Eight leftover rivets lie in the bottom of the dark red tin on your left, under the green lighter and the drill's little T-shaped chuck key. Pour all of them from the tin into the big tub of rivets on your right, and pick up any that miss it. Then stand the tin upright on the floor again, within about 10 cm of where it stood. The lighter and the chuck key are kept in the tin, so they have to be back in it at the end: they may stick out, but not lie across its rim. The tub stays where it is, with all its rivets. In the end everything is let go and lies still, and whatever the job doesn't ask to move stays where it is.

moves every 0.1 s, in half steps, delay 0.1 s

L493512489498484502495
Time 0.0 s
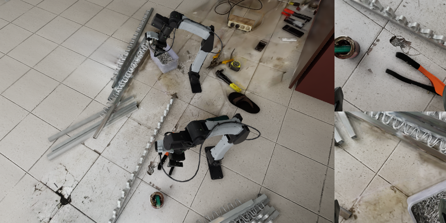C558 R482752518451587494488500599098 L503754345454589498491497600099

L486524481496468502495
L481534472496454504490
L477530466493446505493
L476526460493442509490
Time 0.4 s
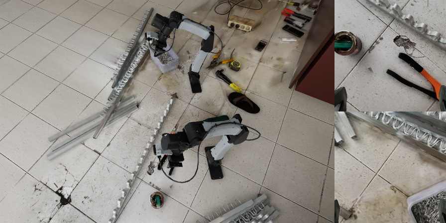C558 R482752518451587494488500599098 L501760343457590492479498598089

L476522458491440511493
L476526456491438511490
L476526458491438509494
L474528455491438509491
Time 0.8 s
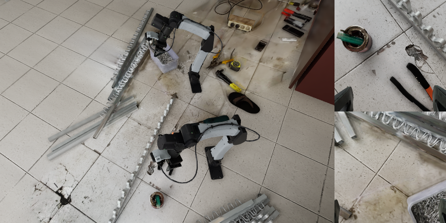C558 R482752518451587494488500599098 L498765339459589478455501589077

L474532455491438507493
L478536456489436507490
L478536456489436507493
L480534456489436507491
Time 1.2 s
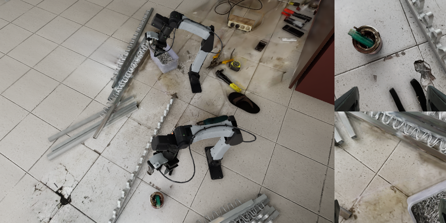C558 R482752518451587494488500599098 L494771333466587464430503571064

L482534454489436507494
L484534456489438507490
L486532456489438507493
L486530458487438507491
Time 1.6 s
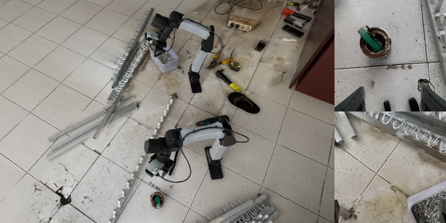C558 R482752518451587494488500599098 L491777328476586455415504552054

L484526458487438507494
L484520460485438507490
L490518461485438507493
L500520462485438505490
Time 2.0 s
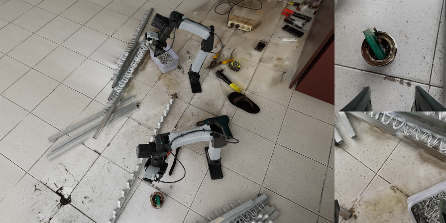C558 R482752518451587494488500599098 L486784323488584447404502526042

L505524464488440501494
L509524465488440499491
L511524467488440499494
L516532461488452497493
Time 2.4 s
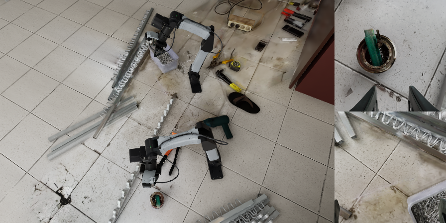C558 R482752518451587494488500599098 L482789320500582443400499500030

L520534458488464495500
L522532460491478493500
L519528466491486493500
L517528471493492491500
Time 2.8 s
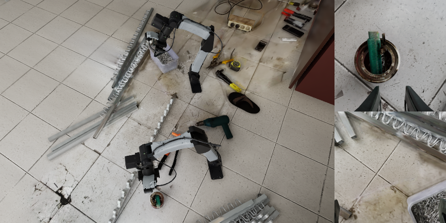C558 R482752518451587494488500599098 L482794315508581442401498483026

L516530475493494489500
L516528477493496489500
L518526478495498489500
L518524480495498489500
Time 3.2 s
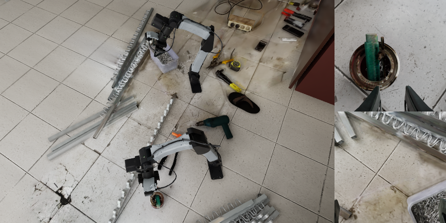C558 R482752518451587494488500599098 L482798313509581442402497481026

L518522480495498489500
L518522482495500487500
L518518484495500487500
L519514488495500487500
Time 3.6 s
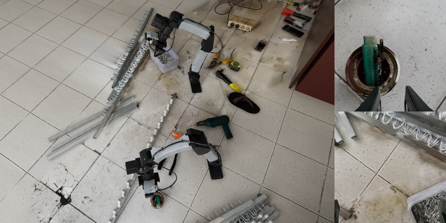C558 R482752518451587494488500599098 L482800311508581442402495480026

L519510490495500487500
L521510490495500485500
L521508490495500485500
L521508490495500485500
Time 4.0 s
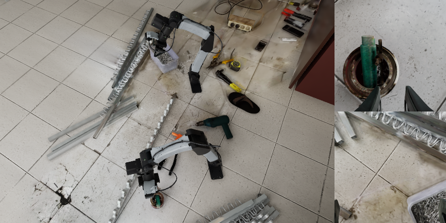C558 R482752518451587494488500599098 L482800311508581441402495480026

L519508492497500486500
L516506496499500488500
L512502499499500492500
L508498501
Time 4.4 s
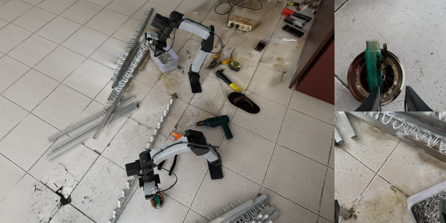C558 R482752518451587494488500599098 L484802309512579440402500480026

L504496500
hold
hold
hold
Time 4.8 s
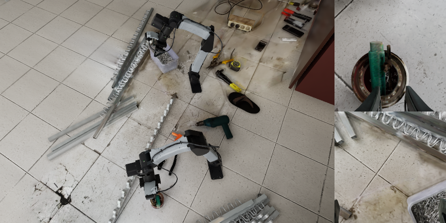C558 R482752518451587494488500599098 L485801309513579440402501480026

hold
L507510487500502502500
L517520471500506502500
L516526461500506504500
L502516460499506510500
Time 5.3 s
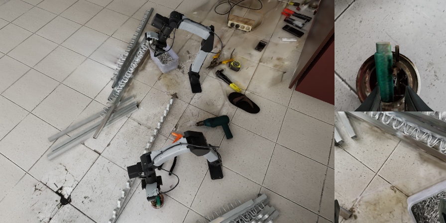C558 R482752518451587494488500599098 L489806308517579441402507481026

L483504466497504516500
L478502476497504516500
L481498484499502514500
L485494491499502512500
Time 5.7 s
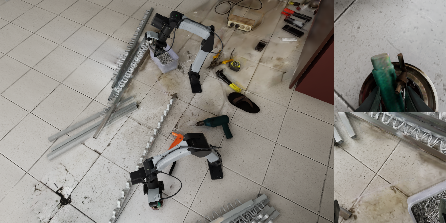C558 R482752518451587494488500599098 L489809303515579440402505483026

L486492495499502510500
L486492495499500510500
L486492495499500510500
L486492495499500510500
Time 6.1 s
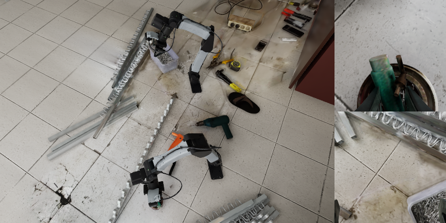C558 R482752518451587494488500599098 L489810303514579440402505483026

L488492495499500510495
L490492497501500508495
L492494499501500506490
L496498502502500502490
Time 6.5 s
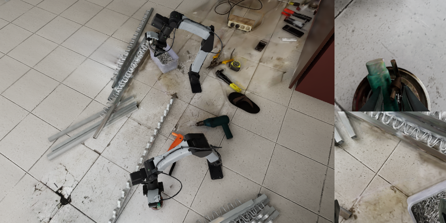C558 R482752518451587494488500599098 L488809302512579439401502483020

L500498504502500500491
L502498504502500500494
L504498504502500498495
L502498504502500498495
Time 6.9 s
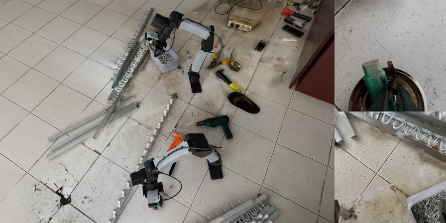C558 R482752518451587494488500599098 L487809301511579439401500483011

L504498504502500498495
L504470498506500499505
L505442490510500501500
L506416482512500501500
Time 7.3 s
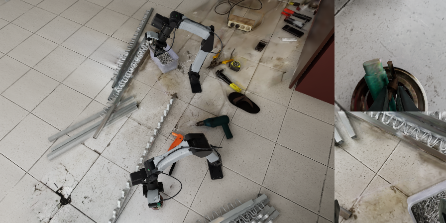C558 R482752518451587494488500599098 L488807302511581442401501483011

L506404476512500503500
L521422486516510500500
L536444497521518494500
L549478511523532488500
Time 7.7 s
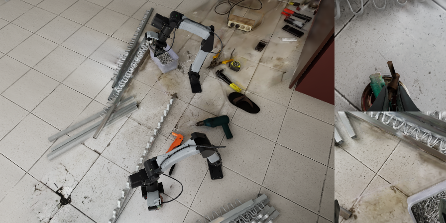C558 R482752518451587494488500599098 L488793298507584446401498483011

L549496517525540488500
L548518523525548486500
L548530523527552489500
L544534522525554490500
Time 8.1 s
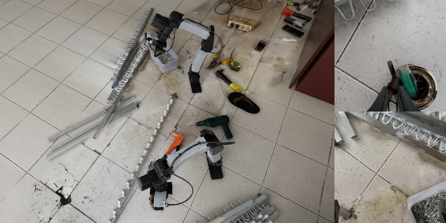C558 R482752518451587494488500599098 L499791301505590457400505500011

L540532520525556494500
L534530519522556496500
L532530519522556498500
L534530519524556498500
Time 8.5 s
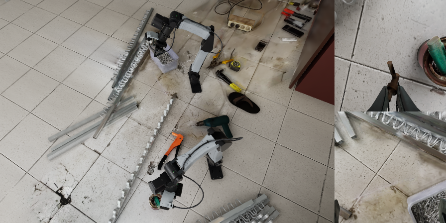C558 R482752518451587494488500599098 L509796305501595470404509525011

L536532519524556496500
L536530519524556496500
L538532522524558496500
L538536522524558496500
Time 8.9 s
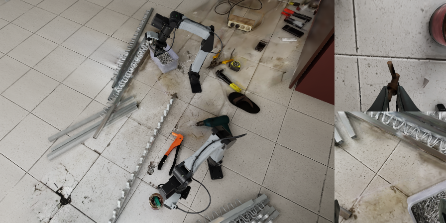C558 R482752518451587494488500599098 L517799309498599483413507548011

L538540524524558496500
L532550521522550496500
L528560519518542498500
L515546511512530499500
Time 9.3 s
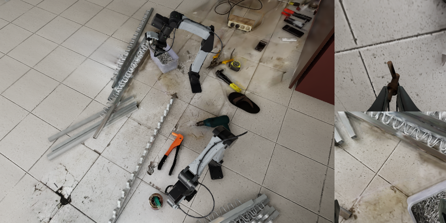C558 R482752518451587494488500599098 L525805312500600496427503568011

L502548504506518503500
L490546495499510506500
L493552493499506506500
L493550491
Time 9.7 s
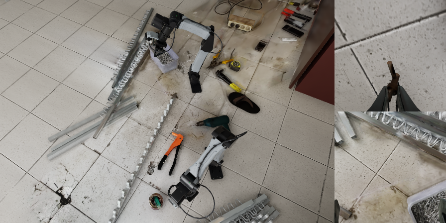C558 R482752518451587494488500599098 L528811314501600500433500575011

L489540489
L489538489
L489536491
L491538493
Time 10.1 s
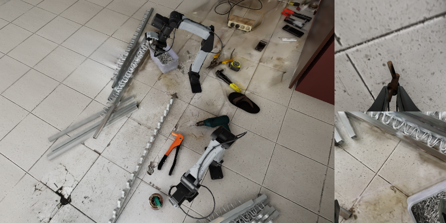C558 R482752518451587494488500599098 L528815314499600499434500575011

L493538493
L492538495
L492532495
L492526495
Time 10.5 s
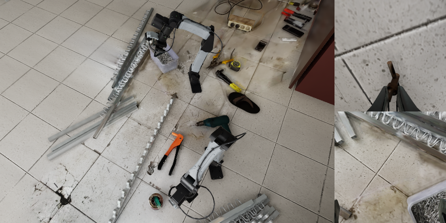C558 R482752518451587494488500599098 L527818314499600499434500575011

L492522495
L494520495
L494520497
L496518498
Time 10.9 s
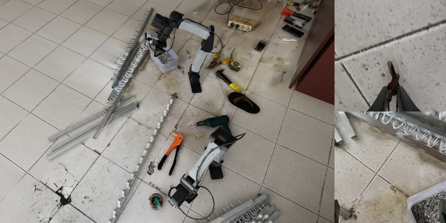C558 R482752518451587494488500599098 L527819313499600499434500575011

L498510498
L498504498
hold
hold
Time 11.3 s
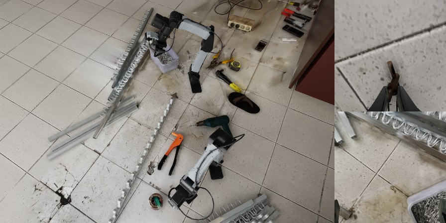C558 R482752518451587494488500599098 L527821313499600500434499575011

hold
L500502500500500498524
L500502500500500498524
L500500500500500500515
hold
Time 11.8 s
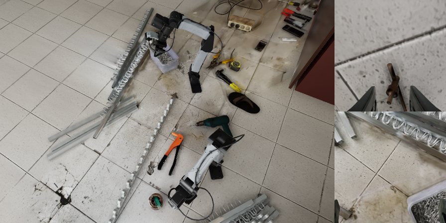C558 R482752518451587494488500599098 L526821313498600500434499575034

L502496502
L502496500
L502468500496492500500
L502440500492484501500
L496414498490476501500
L489396493486472503500
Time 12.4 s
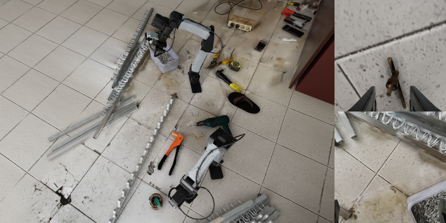C558 R482752518451587494488500599098 L527818314498600499432499573034

L483406492486466503500
L482420498486462499500
L486442501486454499500
L484454497482448498500
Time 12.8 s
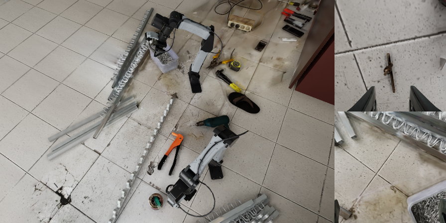C558 R482752518451587494488500599098 L522805312496600492423502563034

L485462493478444500500
L481462488476442502500
L475460484474440504500
L474462479473440506500
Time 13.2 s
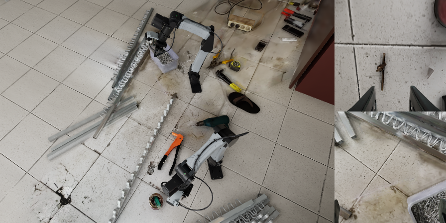C558 R482752518451587494488500599098 L519802313499599484411506544034

L472468479474440504500
L470476479474440502500
L470478479474440502500
L470476479472438501500
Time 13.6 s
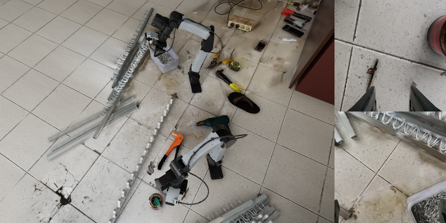C558 R482752518451587494488500599098 L513798312502597474402507520034

L472476479472438503500
L472476479472440503500
L476480480472440501500
L478480480472440501500
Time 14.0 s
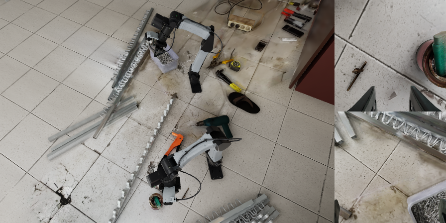C558 R482752518451587494488500599098 L507797310508594466400506494034

L478482482472440501500
L479484484472440499500
L471488483476452498500
L469490483480466496500
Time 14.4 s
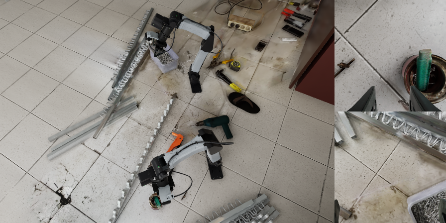C558 R482752518451587494488500599098 L500796308516590460405502468034

L475492486484478497500
L481494488488486495500
L485494491491490493500
L485496491493494493500
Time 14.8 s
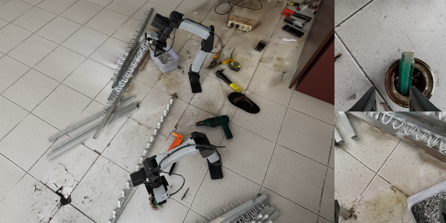C558 R482752518451587494488500599098 L494796307519589458409499458034

L489498493493496493500
L493498493493498493500
L491498493493498493500
L489498493493498493500
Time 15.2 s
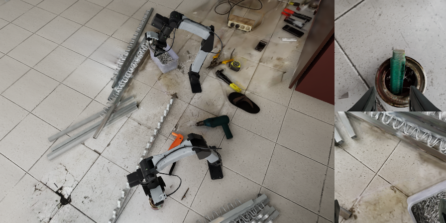C558 R482752518451587494488500599098 L491797306519589458410499456034

L491498493493498493500
L497496494493498491500
L503494494493498491500
L507492495493498491500
